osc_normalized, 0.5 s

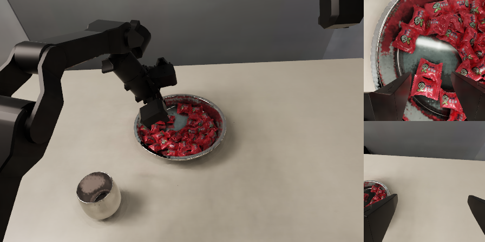R 351 -286 309, 78 0 -63, -1 -100 -1, 86. L 471 23 40, 3 -44 -90, -100 -9 1, 49. Camera 0 16 464, 71 -6 -70, -11 -99 -3

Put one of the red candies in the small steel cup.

[0.000, 0.000, 0.000, 0.000, 0.000, 0.000, -1.00, 0.009, -0.064, -0.128, 0.002, 0.004, 0.001, 0.19]
